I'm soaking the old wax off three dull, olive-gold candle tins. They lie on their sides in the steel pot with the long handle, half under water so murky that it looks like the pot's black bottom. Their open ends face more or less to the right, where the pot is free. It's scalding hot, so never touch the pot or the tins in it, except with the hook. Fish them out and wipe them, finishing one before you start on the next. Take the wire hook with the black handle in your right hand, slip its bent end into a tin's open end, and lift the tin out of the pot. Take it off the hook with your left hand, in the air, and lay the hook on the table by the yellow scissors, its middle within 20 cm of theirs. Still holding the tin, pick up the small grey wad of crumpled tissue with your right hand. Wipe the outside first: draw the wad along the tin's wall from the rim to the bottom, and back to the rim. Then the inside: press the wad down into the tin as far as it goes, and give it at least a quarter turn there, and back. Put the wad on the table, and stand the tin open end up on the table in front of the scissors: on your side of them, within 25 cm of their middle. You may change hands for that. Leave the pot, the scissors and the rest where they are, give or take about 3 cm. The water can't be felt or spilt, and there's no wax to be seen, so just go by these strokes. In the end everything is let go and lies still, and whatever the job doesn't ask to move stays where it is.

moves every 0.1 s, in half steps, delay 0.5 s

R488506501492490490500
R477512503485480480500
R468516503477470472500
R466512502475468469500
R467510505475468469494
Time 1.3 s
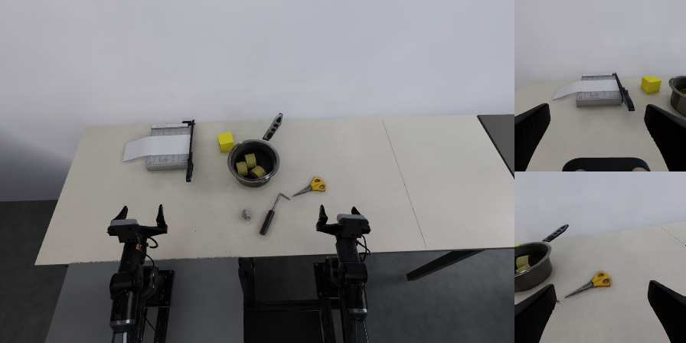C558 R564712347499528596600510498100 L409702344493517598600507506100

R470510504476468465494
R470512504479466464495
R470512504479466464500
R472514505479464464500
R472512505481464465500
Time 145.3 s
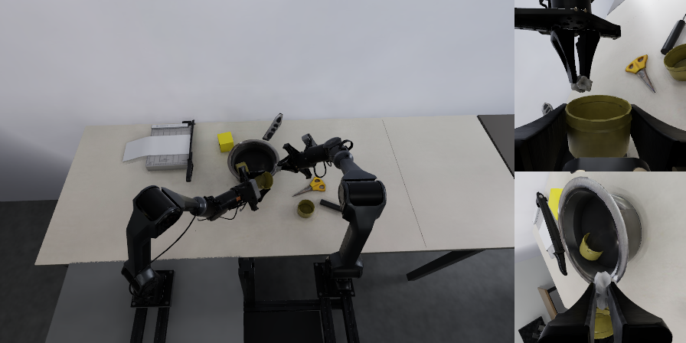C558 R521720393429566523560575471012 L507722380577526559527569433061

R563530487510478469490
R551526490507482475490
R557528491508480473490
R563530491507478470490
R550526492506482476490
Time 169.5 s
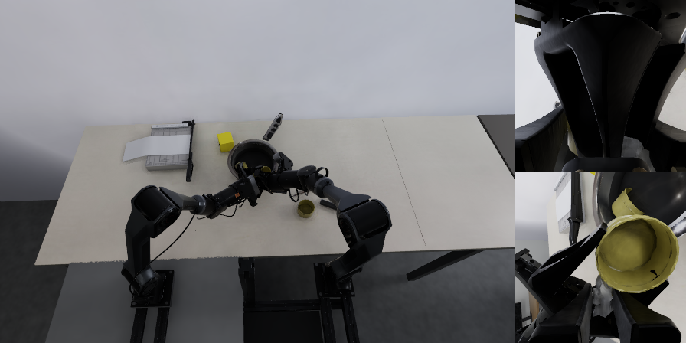C558 R495718373425559530561579499021 L505719383574524562530571437061

R528506497505500494490 L512512483494504499490
R536498494505498494490 L508512486494504499490
R545492494507498494490 L504512491494502499490
R551482494507498494490 L498512499
R556476497510498493490 L490514507495496502490
R564476509518500484490 L483520514494494504490
R570482525521506477490 L475532522490490508490
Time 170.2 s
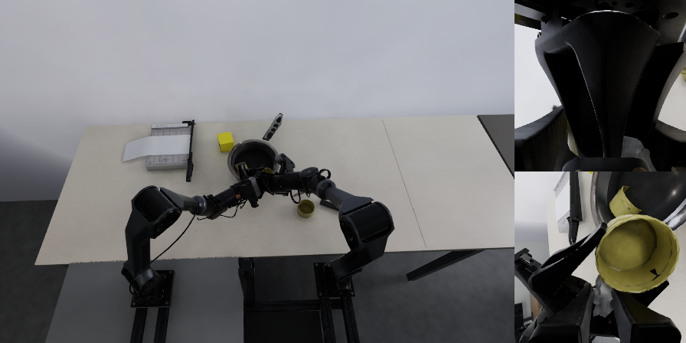C558 R496718371425559530561579497021 L507719381576523560529571436061

R561494534519514478490 L467540529489486510490
R561502554521516479490 L471538526489486510490
R558506566523518478490 L473532521491488509490
R559506573523520478490 L481524513495492506490
R553504568522520481490 L491516505
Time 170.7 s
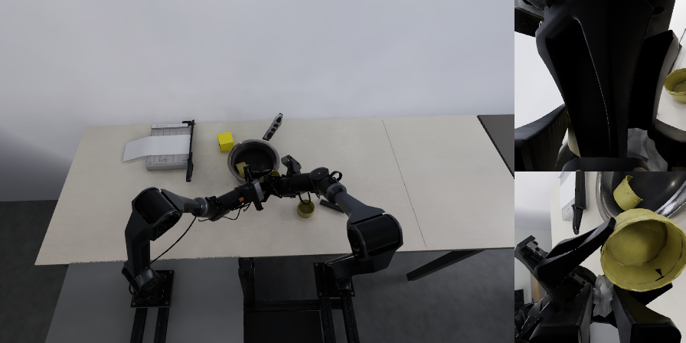C558 R501714365422558525560580503021 L512715377582518555527572436061

R552504570521520483490 L496510498
R552504570521520483490 L499506497
R554504570522520481490 L499504497
R556508571522522481490 L499504497
R556508571522522481490 L499502497
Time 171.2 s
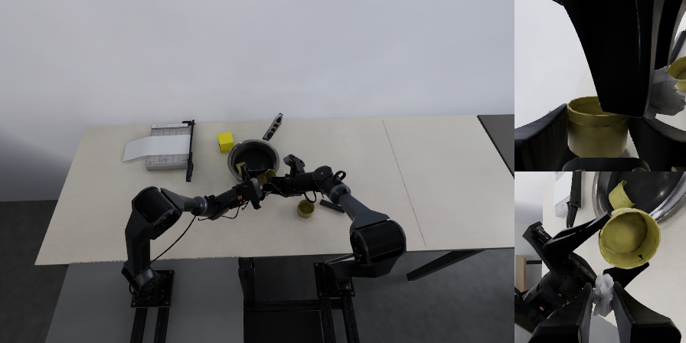C558 R506713365426563525567574510021 L509718380578523558528570435061

R554508570521522483490
R549506566517520486490
R546506563517520488490
R544504559515520487490
R543504556514520489490
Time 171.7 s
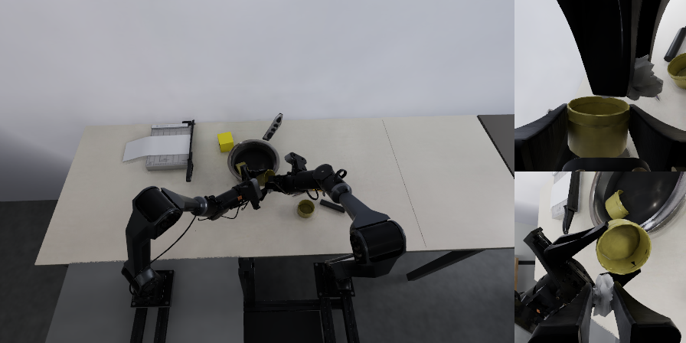C558 R508713367429565527569571514021 L509719380578524559528570435061

R543504556514522489490
R542504554513522491490
R537502550513520491490
R527500537510514492490
R517500525507510494490
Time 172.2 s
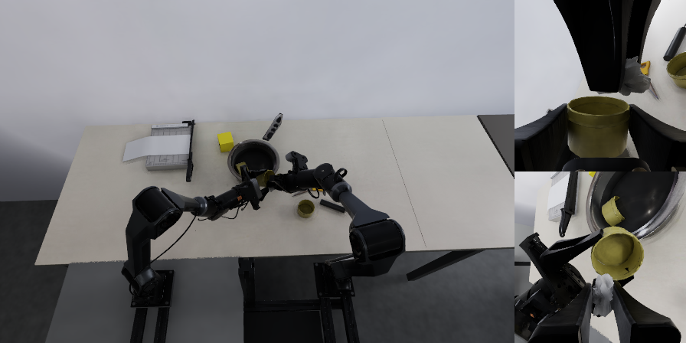C558 R509714369430566529571569516021 L508719380578524558528570435061

R509500513503506497490
R504500506
hold
hold
hold
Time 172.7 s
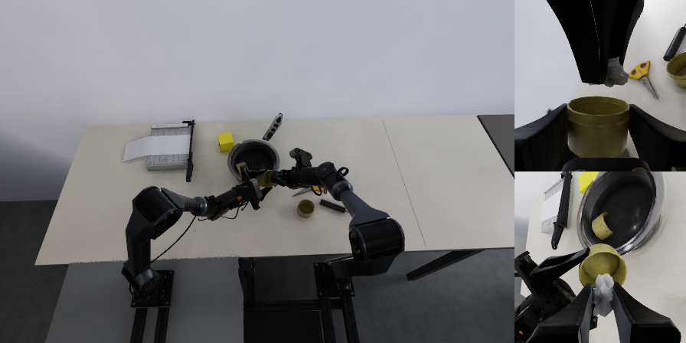C558 R513714374435567537575565514021 L508719380578524558528570435061

R529506500505496489490
R559512500510494478490
R562512499511492476490
R567518497508488473490
R569526498504488471490
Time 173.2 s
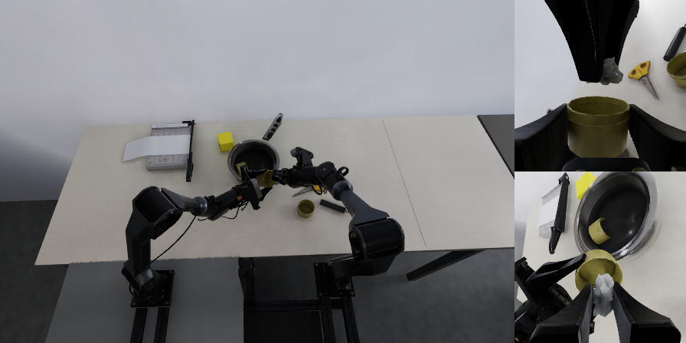C558 R514714376437567539576564513021 L508719380578524558528570435061

R570530496502488472490
R572534500500486471490
R573538502498484471490
R571536503495484472490
R573536504493482471490
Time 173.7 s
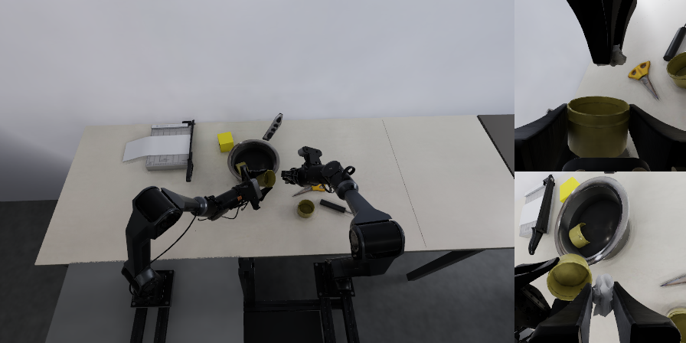C558 R526717378446573542583553517021 L508719380578524558528570435061

R575536503491482472490
R572534502492482474490
R572536502490480474490
R573536502490478474490
R569534503489480475490
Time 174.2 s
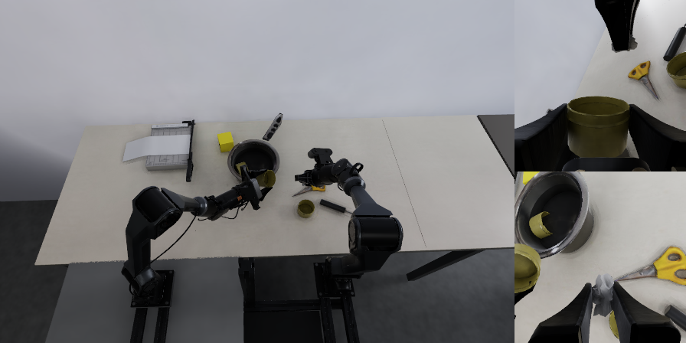C558 R542723380458582538591535523021 L508719380578524558528570435061

R572534502487478475490
R573536502485478476490
R568532500486478478490
R570534501486476478490
R572534500484476477490
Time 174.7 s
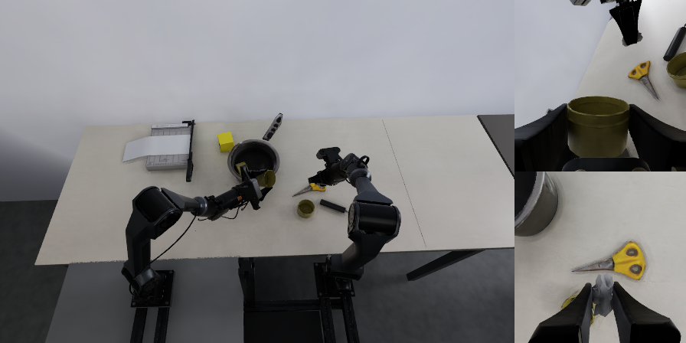C558 R556730382470590531593521530021 L508719380578524558528570435061

R565530501485478480490
R568534500483476479490
R566536499482474481490
R558534498483476484490
R544538496482476485490
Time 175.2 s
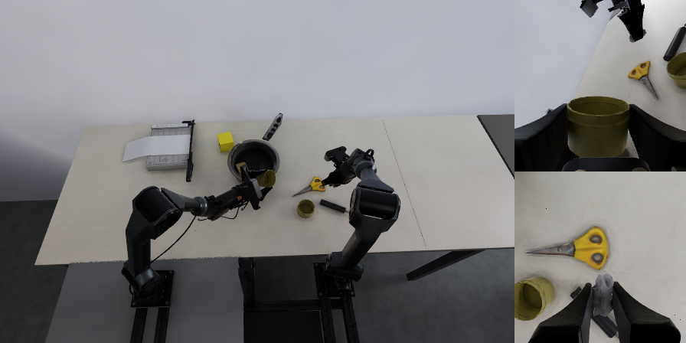C558 R572737384483596520590507542021 L508719380578524558528570435061

R529540493481476489490
R520538494480478491490
R512530492485482493490
R504524491489488495490
R497522492494492499490
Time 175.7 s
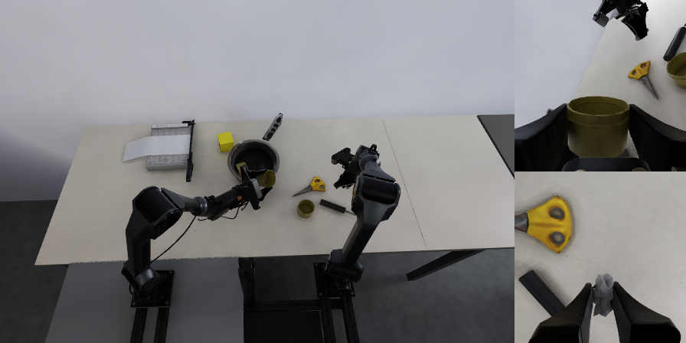C558 R585744386493599510584500554021 L508719380578524558528570435061

R494520495496494500490
R494520495496494500490
R493520497498494499490
R493518497
R493512497
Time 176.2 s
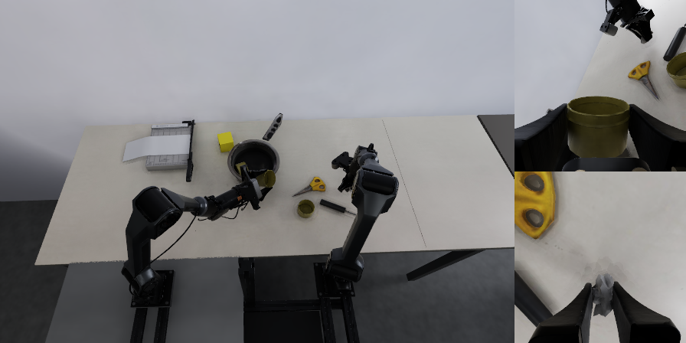C558 R590751386499600500578501563021 L508719380578524558528570435061

R493508492
R493504492496496500522
R493504492496496500522
R491504491496496500517
R492504494
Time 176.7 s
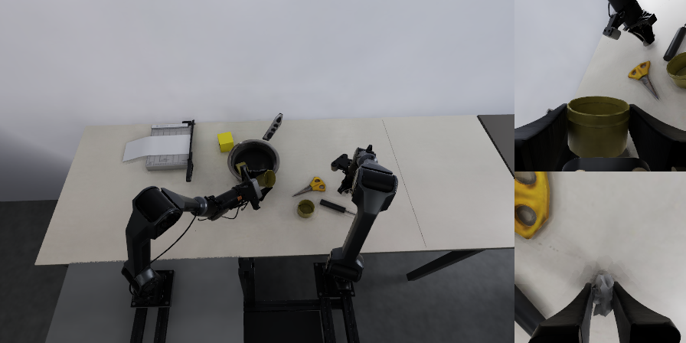C558 R591754386499600499577501564021 L508719380578524558528570435061

R494502493
R498502495
hold
hold
hold
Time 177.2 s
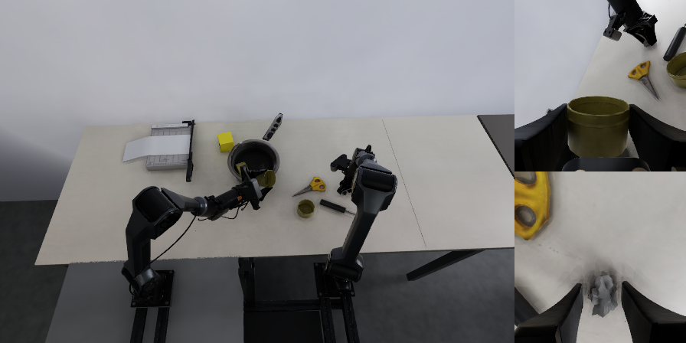C558 R590755386499600499576501565041 L508719380578524558528570435061

R500496500
R500492500
R500494500
R500494500
R501494503
R501494503
R501494503
R501494503
R501494503
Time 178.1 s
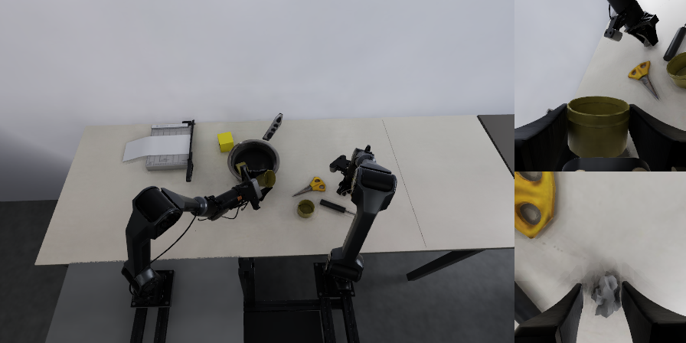C558 R590755385499600497576502565041 L508719380578524558528570435061

R501494503
R501494503
R500494504
R500496504
R500496504
R501496503
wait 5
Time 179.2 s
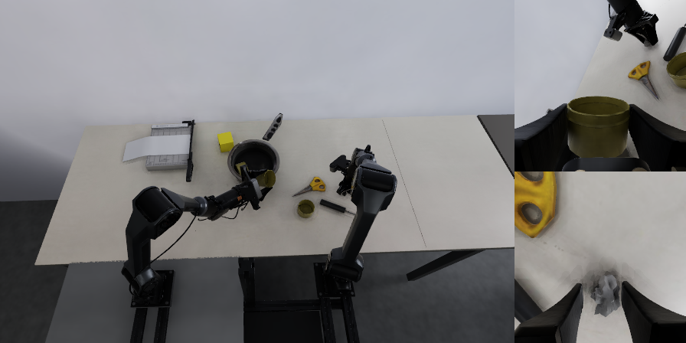C558 R590755385499600497576503565041 L508719380578524558528570435061

hold
R500500500500500500460
R500500500500500500460
R500500500500500500473
R500500500500500500481
R500500500500500500481
R500500500500500500481
hold
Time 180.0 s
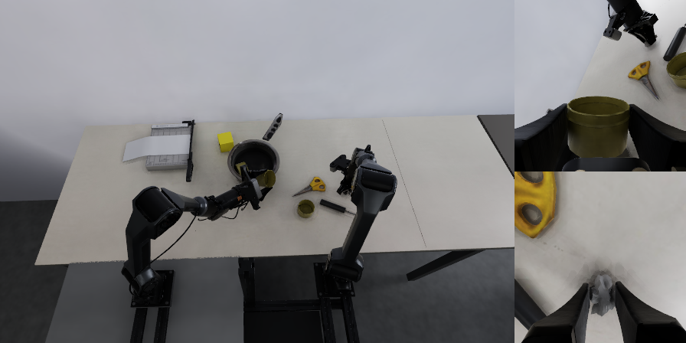C558 R590754385499600497576502565023 L508719380578524558528570435061

hold
hold
hold
R500500500500500500514
R500500500500500500511
R500500500500500500509
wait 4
R500502500
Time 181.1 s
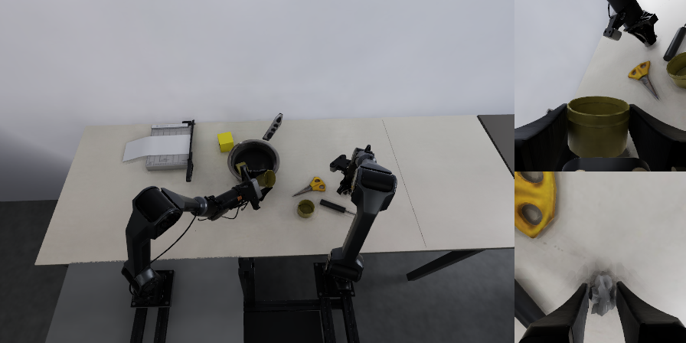C558 R590754385499600497576502565029 L508719380578524558528570435061

hold
hold
R500502500500500500470
R500502500500500500470
R500502500500500500481
R500502500500500500481
R500502500500500500481
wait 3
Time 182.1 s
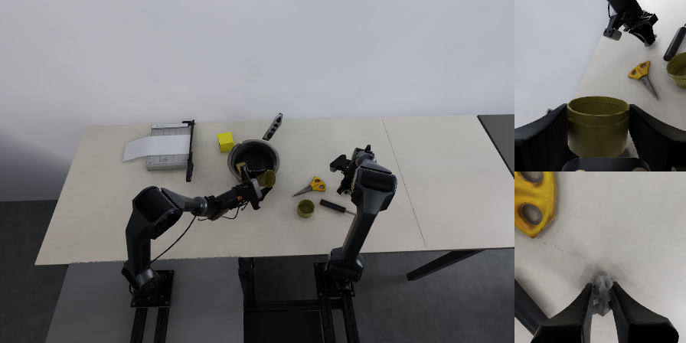C558 R590754385499600497576502565019 L508719380578524558528570435061

hold
R498476499508512506490
R496452500516524509490
R486430498522532514490
R476422496527538519490
R450426489524538524490
R430430486524538529490
R417442484518534532490
R413452485514528533490
R420462488511522529490
R419466485509520528490
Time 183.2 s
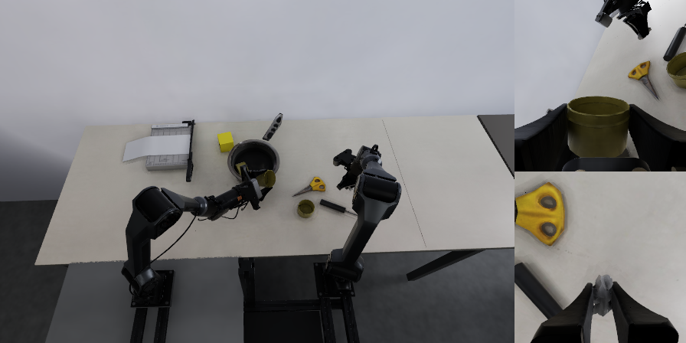C558 R587744385494599510584500555019 L508719380578524558528570435061

R415464484508520530490
R417466484508518530490
R417464484508516532490
R415464484508516532490
R419464485506516531490
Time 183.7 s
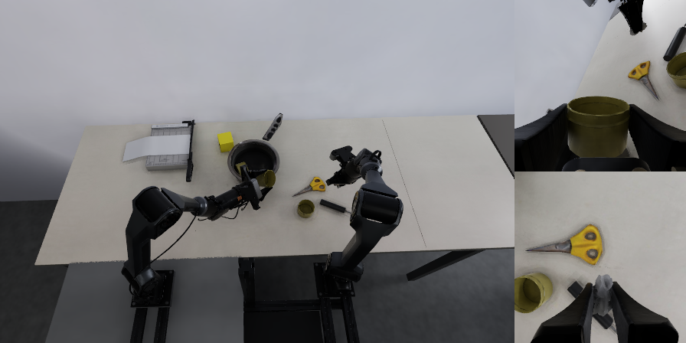C558 R573733383480595524592510538019 L508719380578524558528570435061

R416462486505514533490
R416462486504514535490
R417462484502512534490
R415462484501510536490
R415460484500510535490
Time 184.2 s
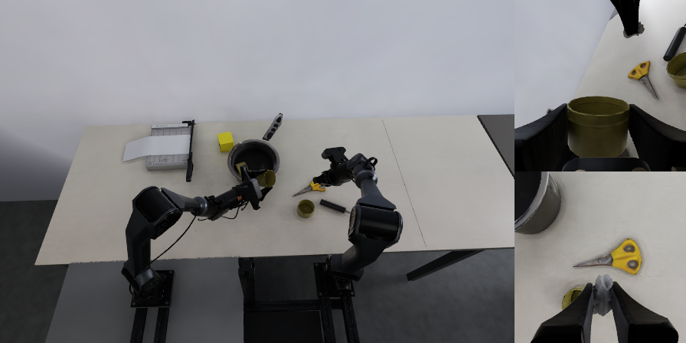C558 R556726380465588532592525530019 L508719380578524558528570435061

R417462484500508535490
R417462484495508535490
R421466486494506532490
R431470488493506530490
R447476491496504524490
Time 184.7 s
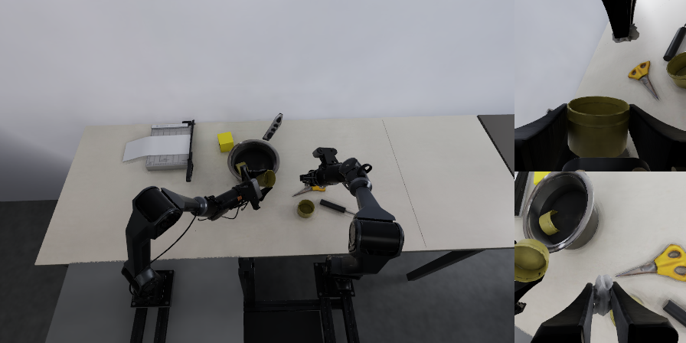C558 R540719377451579537587543525018 L508719380578524558528570435061

R457490498494504519490
R463500503493504515490
R469506506492504512490
R474512508491504511490
R479512508491506509490
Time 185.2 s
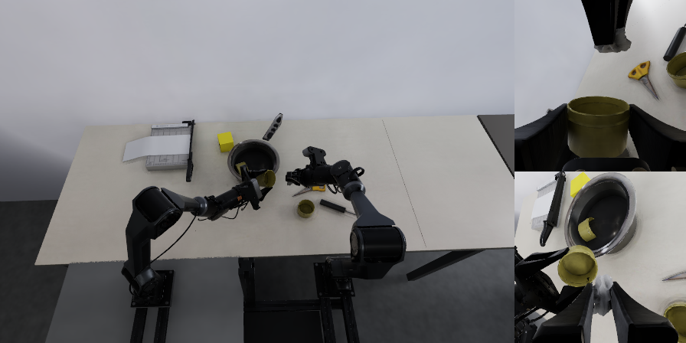C558 R525712375437568537578559521018 L508719380578524558528570435061

R481510509492506507490
R482508510495504506490
R482508510494504508490
R486506511495504506490
R491504511496504505490
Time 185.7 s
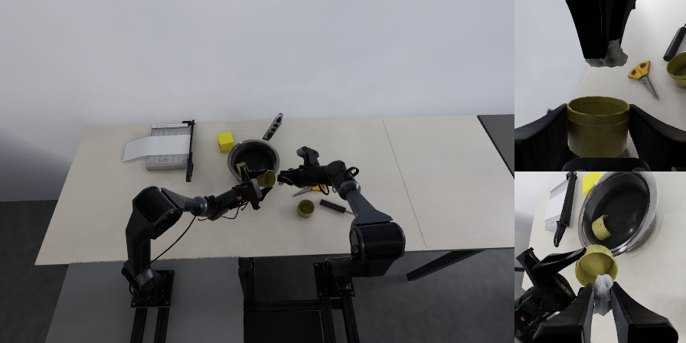C558 R518712374432565535573566519018 L508719380578524558528570435061

R496502509
R499500508
R499498508
R499498508
R499500506
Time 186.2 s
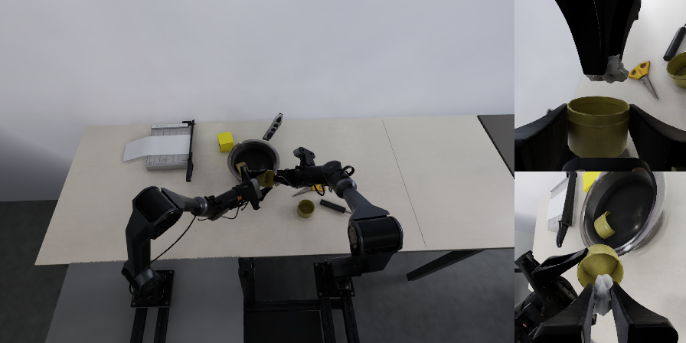C558 R515714374430564533570569515018 L508719380578524558528570435061

R498500504
hold
hold
hold
hold
hold
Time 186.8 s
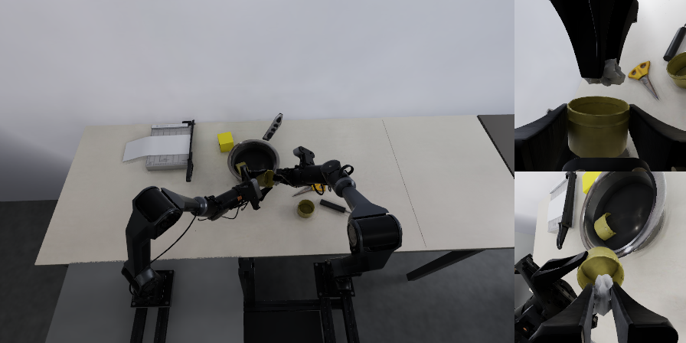C558 R515714375430563533570570514018 L508719380578524558528570435061

R484510506
R469522510
R460530515
R463530518
R473524516
R478518514
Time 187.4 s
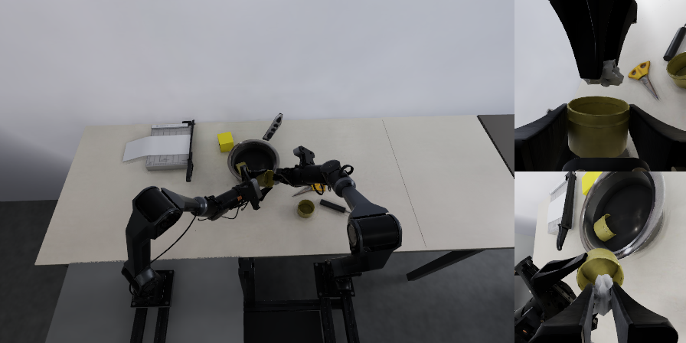C558 R514714376430563534570570514018 L508719380578524558528570435060

R482514511
R482512510
R485512509
R489510506
R490508507
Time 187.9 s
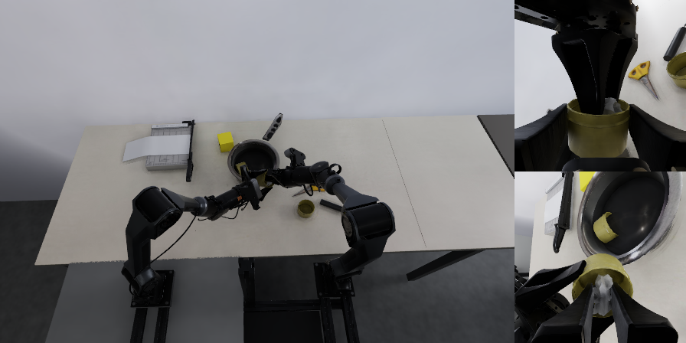C558 R508720378431564534570570512018 L508719380578524558528570435060

R489510506
R490510507
R494508504 L503496497
R497504501 L506494496
R499504502472526514490 L509492495
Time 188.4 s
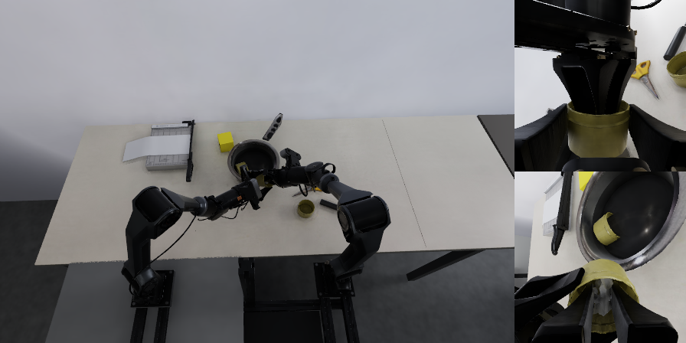C558 R505723380431563534570570512018 L508720380577524559528570435060

R499504502439554529490 L509492495
R499502502412578544490 L509494495
R498504499403584550490 L509494495
R497502497400586551490 L510494493
R497500497400584551490 L509492495
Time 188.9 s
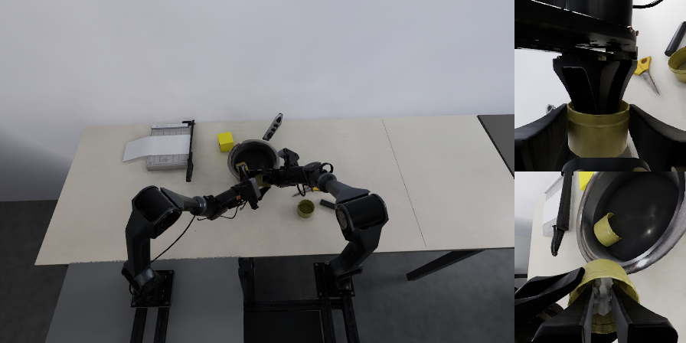C558 R503723381430563534570571511018 L507721381576526559528570434060

R495500496399586553490 L509492495
R495500496399584553490 L507492494
R495500496411574546490 L507492494
R496500494422564542490 L507494494
R496502494446544528490 L506494496
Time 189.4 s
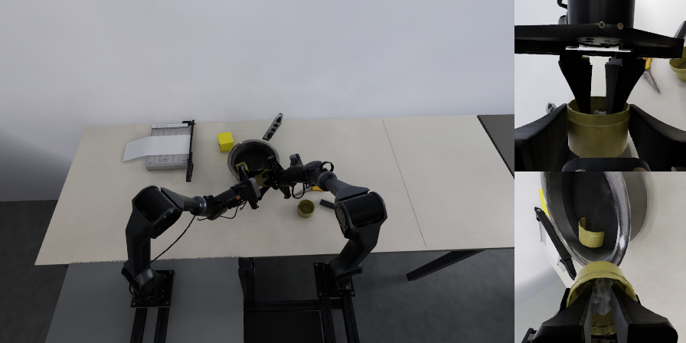C558 R503724381431563536534571439018 L506721381576526560529570434060

R496504494465528519490 L506494496
R496504494511486494490 L503496497
R498504495552450473490 L503496497
R498504495581424457490 L503496497
R497504497595412451490 L503494499
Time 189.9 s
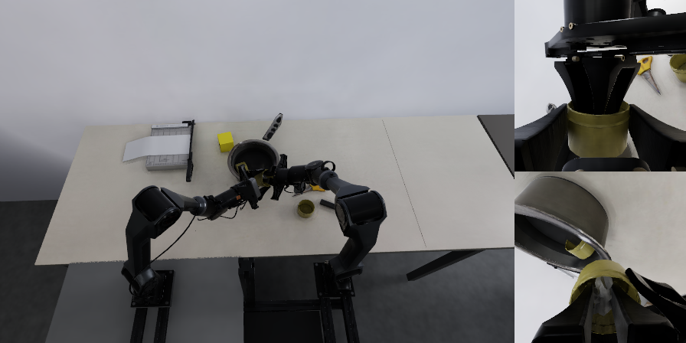C558 R503723382431563536474525407018 L507721381576525560529570434060

R495504496600408449490 L503494499
R496504494601406447490 L502494501
R494502493603406446490 L503494499
R495500496603408446490 L503494499
R495502496592418452490 L503494499
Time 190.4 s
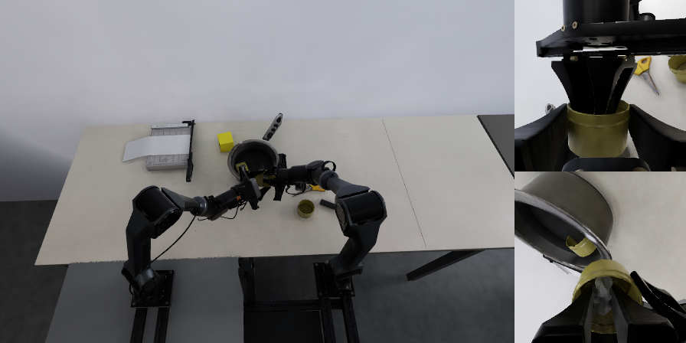C558 R503723382431563536493544410018 L507721381576525560529570434060

R496504494577430460490 L503494499
R494504493552452473490 L503494499
R497504492532470482490 L502496501
R497504492516484490490 L502496501
R495504491507490494490 L502494501
